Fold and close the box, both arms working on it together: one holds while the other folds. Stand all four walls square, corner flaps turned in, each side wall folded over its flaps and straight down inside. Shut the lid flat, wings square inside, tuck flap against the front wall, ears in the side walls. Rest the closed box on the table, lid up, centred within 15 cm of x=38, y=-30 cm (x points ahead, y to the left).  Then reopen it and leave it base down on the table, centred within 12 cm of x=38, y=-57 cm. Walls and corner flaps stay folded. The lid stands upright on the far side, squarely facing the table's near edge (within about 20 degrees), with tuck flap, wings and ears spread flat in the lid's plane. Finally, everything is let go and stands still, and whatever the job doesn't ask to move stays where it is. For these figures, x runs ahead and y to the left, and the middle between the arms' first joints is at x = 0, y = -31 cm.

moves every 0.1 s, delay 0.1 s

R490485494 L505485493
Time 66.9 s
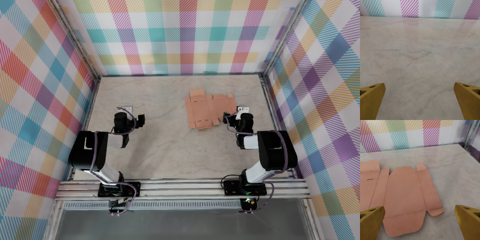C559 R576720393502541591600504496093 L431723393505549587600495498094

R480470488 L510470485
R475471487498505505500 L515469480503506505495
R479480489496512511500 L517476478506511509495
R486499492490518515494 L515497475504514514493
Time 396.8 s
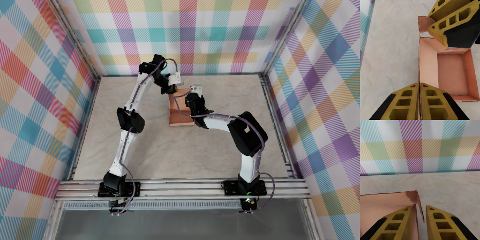C559 R517702414499533594600501501015 L494701417560579512506511401001

R503503499
R503502499
hold
hold
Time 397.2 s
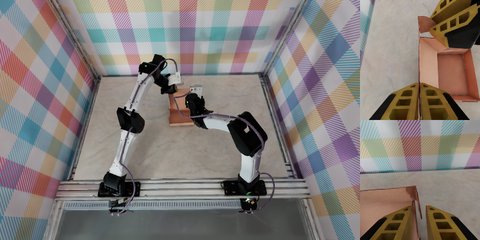C559 R518703414501534594600500499015 L494701417560579512506511401001

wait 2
R499500500
R498499499
R497499499
R496499498
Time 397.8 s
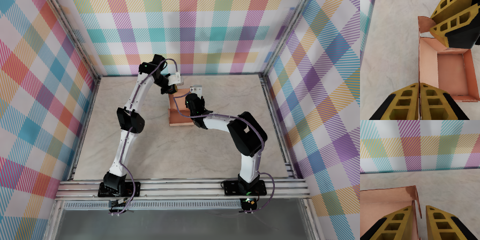C559 R517703414501534594600500499015 L494701417560579512506511401001

R497499498
R497498499
R498498500
R499498500
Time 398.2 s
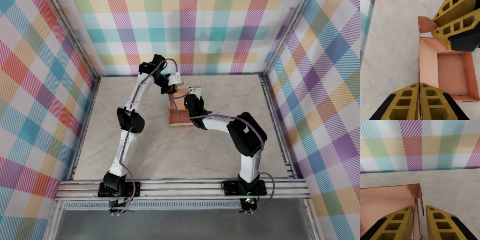C559 R516703413501534594600500499015 L494701417560579512506511401001

R500498501
R500497501
R500498501
R500497501
R499497501
R500498501
hold
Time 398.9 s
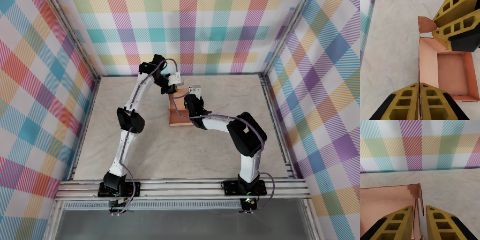C559 R516703413501534594600500499015 L494701417560579512506511401001

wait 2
R499500500
hold
R498500500
R497500500
R497500500
R498501500
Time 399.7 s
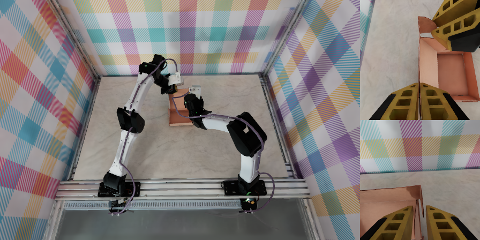C559 R516702413501534594600501499015 L494701417560579512506511401001

hold
hold
hold
hold
hold
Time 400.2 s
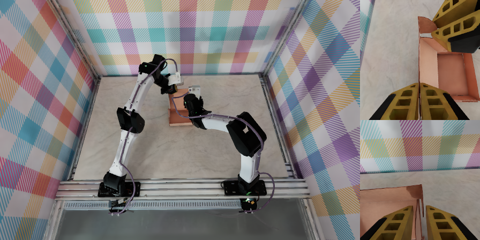C559 R516702413501534594600500499015 L494701417560579512506511401001

hold
hold
R499499500
hold
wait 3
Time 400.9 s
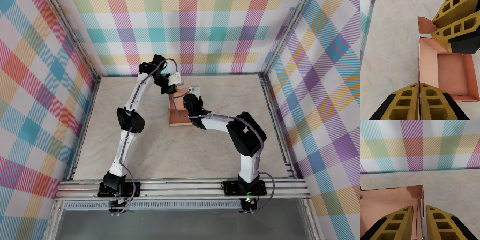C559 R515702413501534594600500499015 L494701417560579512506511401001

hold
R502501498499500500507
R504501497500500500507
R504501491500500500507
R505501484
R505502470500500500506
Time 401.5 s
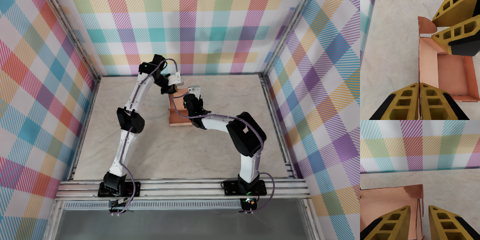C559 R515704412501535594600500499024 L494701417560579512506511401001

R506499459501500501505
R502493454502499502507
R499490456502498503505
R501490468502499503500
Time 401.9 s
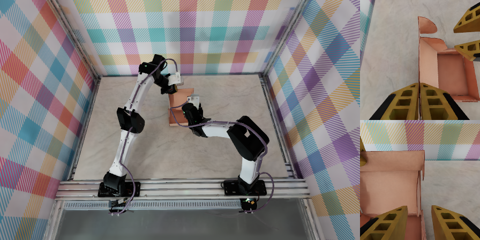C559 R515708400500539592600496502031 L494701417560579512506511401001

R501497468501499502505
R502503464499499501505
R503503467
R499508470498500501505
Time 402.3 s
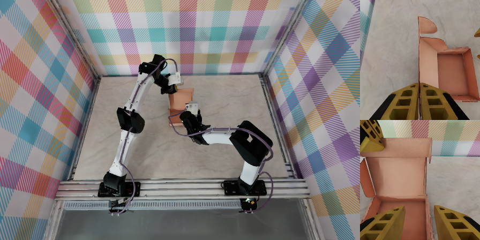C559 R511711389496540591600496506037 L494701417560579512506511401001

R497515474496501502505
R498518477495502501500
R497528474493502500505
R498535474492502498505
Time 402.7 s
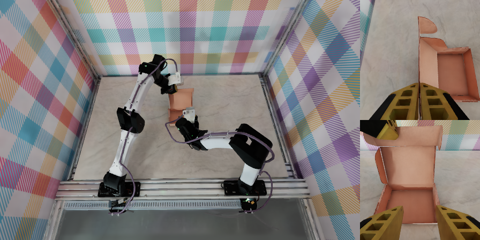C559 R507712383494542591600500507043 L494701417560579512506511401001

R499538476492502497500
R502536482493502497500
R505530490495503498500
R507521495497503498500
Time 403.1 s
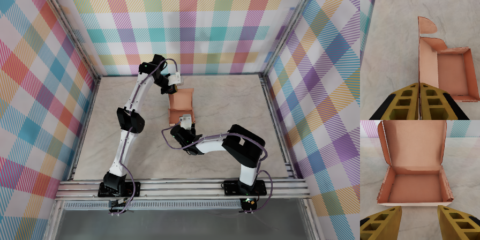C559 R504722377494548588600499508046 L494701417560579512506511401001

R506519496497503498500
R504515496498502499500
R502515497
R502512498
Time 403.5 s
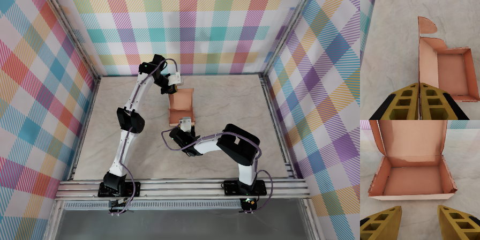C559 R504729376496551586600498506046 L494701417560579512506511401001

R501509500
R501506503
R500505505
R499505506
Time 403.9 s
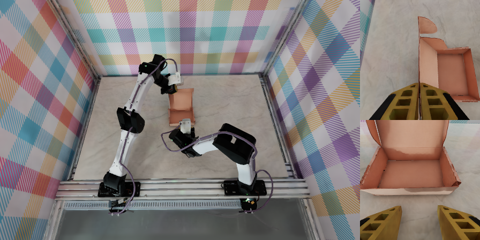C559 R504732375497552585600497506046 L494701417560579512506511401001

R500502506
R500498505
R500496504
R500496504
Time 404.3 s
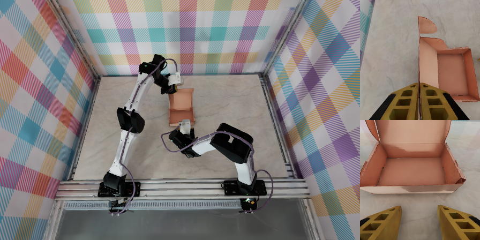C559 R504734375497552585600497506046 L494701417560579512506511401001

R501496504
R501496504
R501497503
R501498502
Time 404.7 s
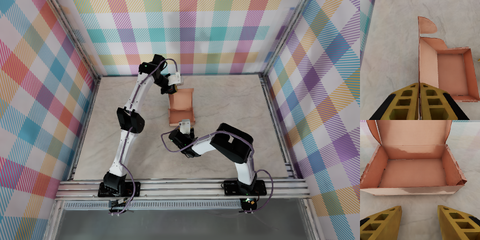C559 R503733376496551586600498506046 L494701417560579512506511401001

R502498501
R502499501
R503500501
R502500500
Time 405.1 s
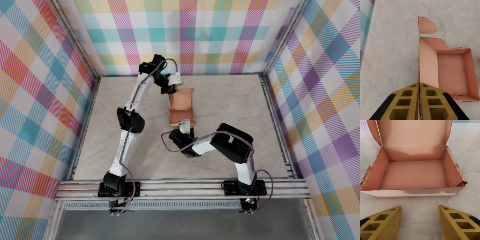C559 R503733376496551586600499505046 L494701417560579512506511401001

hold
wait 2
R501500504499499499500
R501500507
R501500510
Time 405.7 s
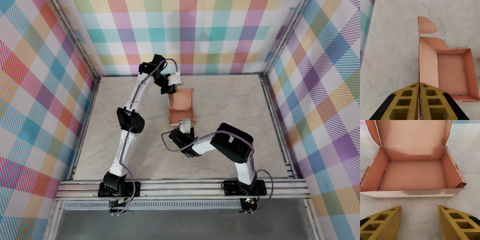C559 R504733377497551586600497505046 L494701417560579512506511401001

R498500510
R494499509
R491500508499497502500
R491501508499497502500
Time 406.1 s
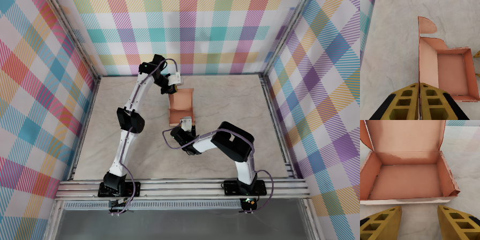C559 R506732380499550586600496504046 L494701417560579512506511401001

R491503508498497502500
R491504505498497502500
R491504503498497502500
R491505501498497502500
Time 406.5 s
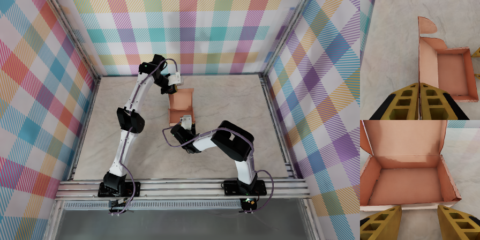C559 R506731382499550587600496503046 L494701417560579512506511401001

R491505501498497502500
R491505501498497502500
R493503500498497502500
R495501500
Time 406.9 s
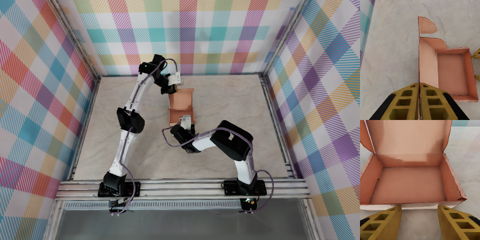C559 R505732382497551586600497505046 L494701417560579512506511401001

R497500500
hold
hold
hold
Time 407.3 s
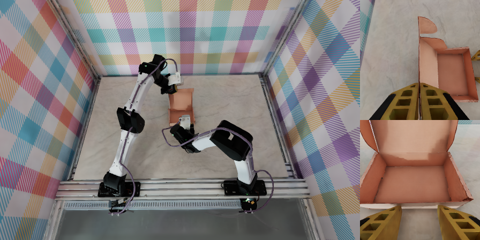C559 R503733382495552585600498507046 L494701417560579512506511401001

hold
R501500501 L500498494501500500500
R501500502 L501496488502500500500
L501494479504500500500
L501487472508500500500
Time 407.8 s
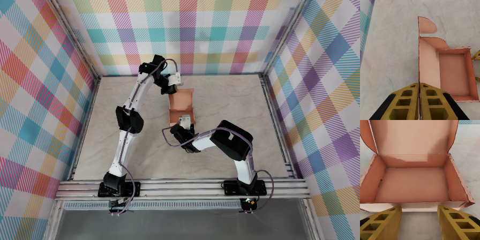C559 R503733382495552585600498507046 L494701416560579513506511401001

L504493470508500501500
L507499478511499501500
L506501488509498501500
L506503491509498501500
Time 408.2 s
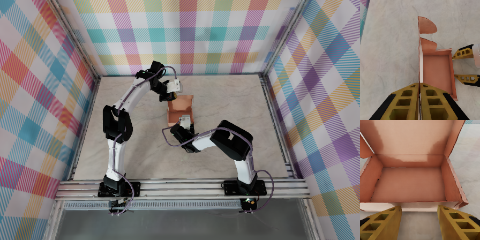C559 R503733382495552585600498507046 L494699402560579514505514401001

L505503494509498500500
L502504490508498501500
L502501495507498501500
L501497500508497501500
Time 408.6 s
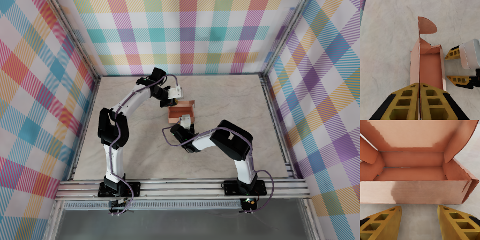C559 R504733382495552585600498507046 L495703396560579515504516401001

L501494501509497500500
L500494499509497500500
L501493499508497500500
L501493500508497500500
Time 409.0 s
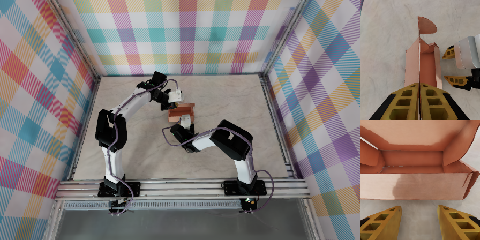C559 R504733382495552585600498507046 L495704394559578518504519402001

L501493500508498500500
L501492501508498500500
L501490504507498500500
L501488506507498499500
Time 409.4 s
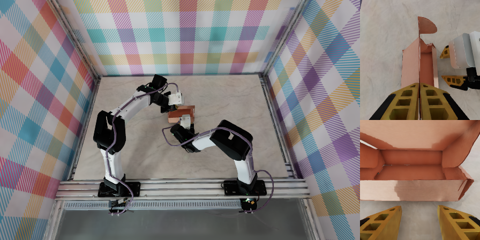C559 R504733382495552585600498507046 L495705392559579519504520402001

L501488506507498499500
L501488505506498499500
L501488505506498499500
L501489504505498499500
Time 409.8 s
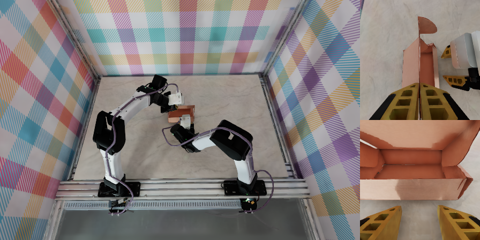C559 R504733382495552585600498507046 L495705393559578521505523403001

L501493503504499499500
L501497501
hold
hold
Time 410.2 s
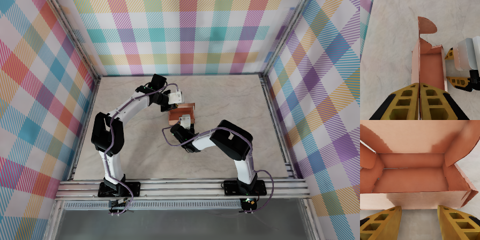C559 R504733382495552585600498507046 L495702394559577525506527404001

hold
hold
R506498486500500500496
R511495472500499500500
R513495474
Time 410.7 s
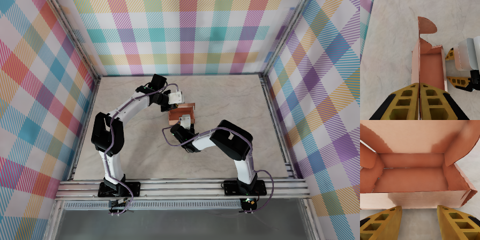C559 R504733381496552585600497507044 L495702394559577525506527404001

R521486476498500505485 L500502499
R529478483497501511485 L500502498
R540478481494501514492 L500503497501500501500
R530485485493500512500 L500502497
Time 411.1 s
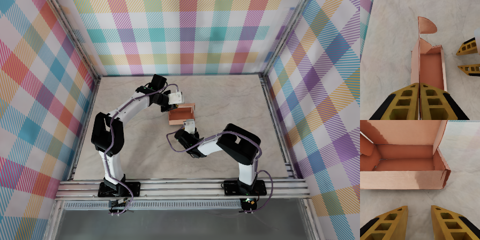C559 R511731374494553585600499508029 L495703394559577525506527404001

R526490490491499511493 L500502496502500501500
R525495491489496510493 L500502497503499500500
R533496491487496510489 L499503496504499500500
R536494492487496511493 L500502497505499500500
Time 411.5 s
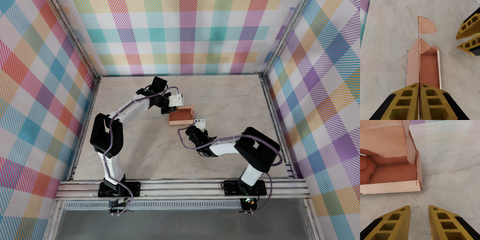C559 R523725374490557582599511504019 L495705391559577525505527404001

R528494495486493511491 L501502497506499500500
R521497497485491510494 L501503496506499500500
R517499499484490510488 L501504495507500500500
R513498499484489510492 L501504496507499500500
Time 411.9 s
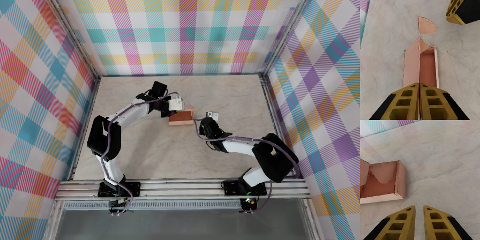C559 R533722378486562577598521501004 L495707388558576528505531405001

R505489510483487514500 L501507495509499500500
R498480520483486518500 L502511493511499500500
R488480526480484519500 L502513493512499500500
R480491521477482517500 L502510497512499500500
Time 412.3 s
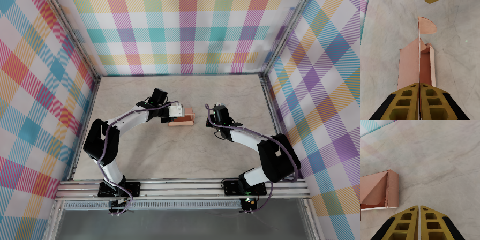C559 R540716389475569568594534500000 L495713382558575532504537407001

R478504503478483512500 L503502504511499499500
R477507494479484511500 L503499507510499498500
R478504492480485510500 L503498507510499498500
R479500498482487510500 L502499505509499499500
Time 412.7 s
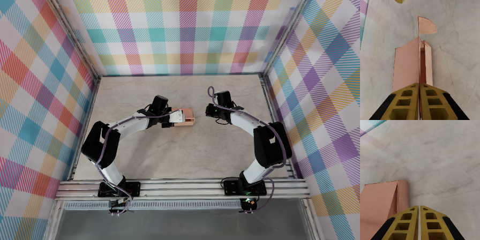C559 R536716395464576554591541503000 L495715381558573537504543410001

R483499497485490509500 L502498504507499499500
R485501492486490508500 L502497505506499500500
R486502490486491507500 L502497505505499500500
R487501492487491507500 L501497505505500500500
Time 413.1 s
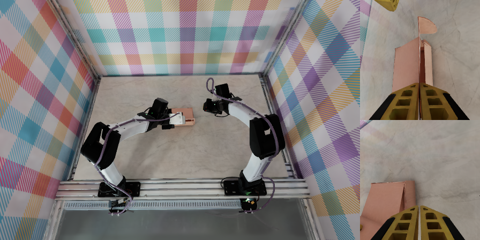C559 R532716399457579543589546505000 L495717380557571540505546411001

R488500492488492507500 L500498505504500500500
R488499492488492508500 L500499504504500500500
R488500491488493508500 L500499504504500500500
R489500490489493507500 L500499504504500500500
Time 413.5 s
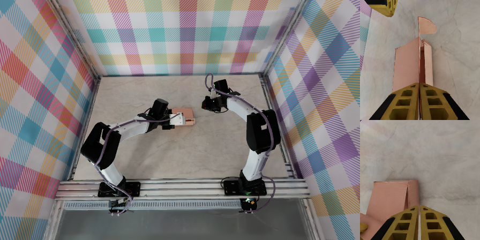C559 R530716401453581535587548505000 L495717380558571541505547412001

R491499488491494506500 L501498504504500500500
R493499487492495506500 L501497504504500500500
R494498487494496505500 L500497504503500500500
R494498489494497505500 L500496504503500500500
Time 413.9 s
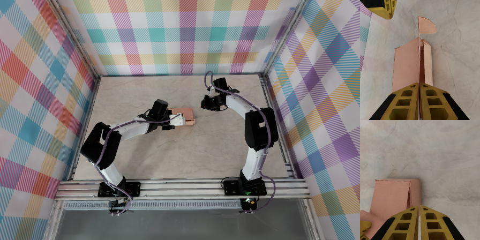C559 R529717401451582531587550505000 L495717380558570542505548413001

R494498490495497505500 L500496504
R495497491496497505500 L500497504
R496498494497498504500 L500498503
R497499496498499502500 L500498502
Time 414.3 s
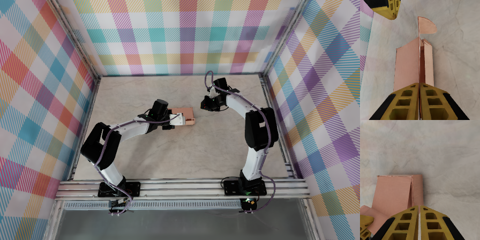C559 R528717399448581527585553505000 L496717381558569543505550413001

R498499498
hold
hold
hold
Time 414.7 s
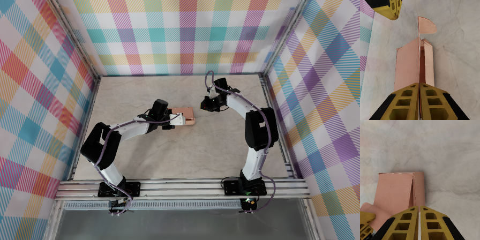C559 R528716398447581525584554505000 L496717381558569543505550414001

R485501502497497501500 L500502500501500500500
R470503504492495501500 L500504499502500500500
R473504504493495501500 L500505499
R468509495490495501500 L500508497
R471511489489496501500 L500508497502500501500
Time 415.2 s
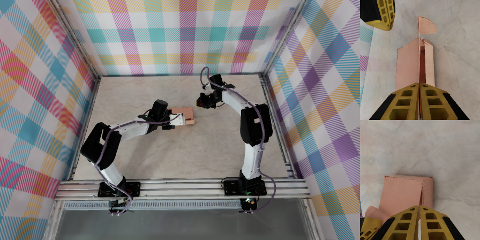C559 R520717401445581519583555507000 L495717381558568545505552415001

R472510493490497502500 L501508497
R474510493491497501500 L501509496
R479510492491498500500 L501509497502500500500
R483509493492498500500 L501510496
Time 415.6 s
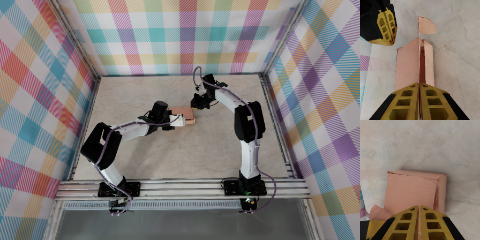C559 R513718401443581512582556507000 L495718381558567547505554416001

R486509492493499500500 L501510496
R490508492493499499500 L501508497
R491509493494500499500 L501508497500500501500
R491509494495500499500 L501509496
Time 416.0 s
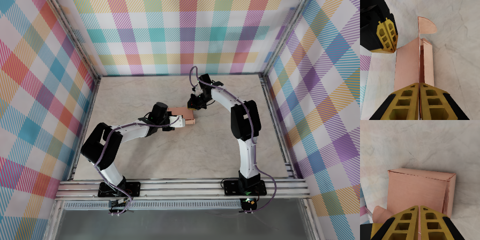C559 R509720401443582508582557507000 L495719381558566548506556417001

R491510493495500499500 L501510496500500501500
R490511493495500500500 L501511496501501501500
R492509495496500500500 L501510496
R494507495497500500500 L501510496
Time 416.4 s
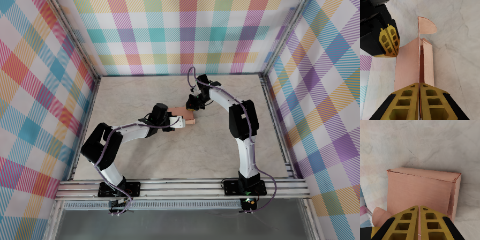C559 R508722400443582505582557506000 L495719381558565549506557418001

R496505496 L501509497
R496504496 L501509496
R496504497 L501509496
R496504497 L500509496
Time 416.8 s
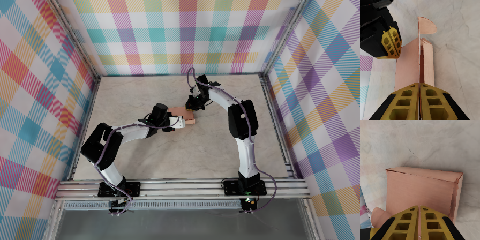C559 R507722400443582505582557506000 L496719381558565550506558419001

R497504497 L500509496
R498503498 L500508497
R499502499 L500507498
L500506499
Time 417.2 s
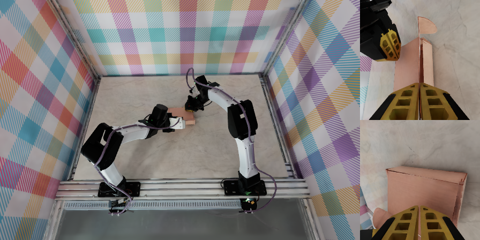C559 R506723399443582504582557505000 L496720380558565549505558419001

L500506499
L500505499
L499504500
L499502500
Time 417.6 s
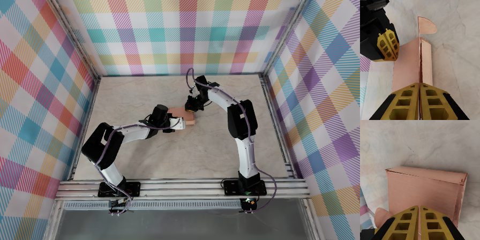C559 R506723399443582504582557505000 L496721380558565549504557418001

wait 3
R500502499 L499502500
R499505498 L499504500
R499507497 L500506499501499500500
R499509496 L500506499
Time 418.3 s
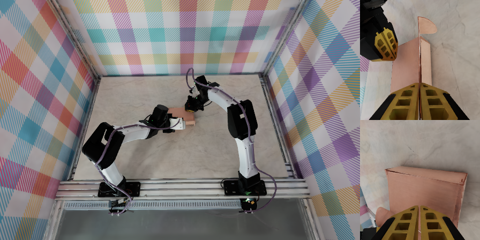C559 R506723399443582504582557505000 L496722380558566549504557418001

R499510495 L500504500501499500514
R500509496 L501500501501500500510
R499507498 L501498502502500500517
R499506499 L501497501502500500509
